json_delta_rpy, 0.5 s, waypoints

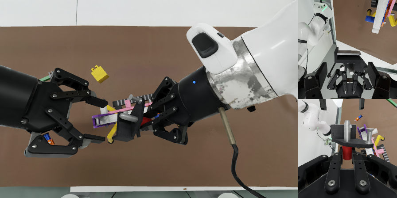R 451 4 420, -35 67 -66, 90 5 -43, 20. L 455 87 458, -25 -73 -64, 90 6 -43, 70. Camera 462 0 748, 11 0 -99, 0 -100 0

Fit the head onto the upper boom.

{"right": {"position": {"x": -0.6, "y": 3.6, "z": 4.7}, "rotation": {"roll": 2.0, "pitch": 0.5, "yaw": 0.5}, "grip": 0.00}, "left": {"position": {"x": 0.0, "y": 0.1, "z": 0.1}, "rotation": {"roll": 0.0, "pitch": 0.1, "yaw": 0.0}}}
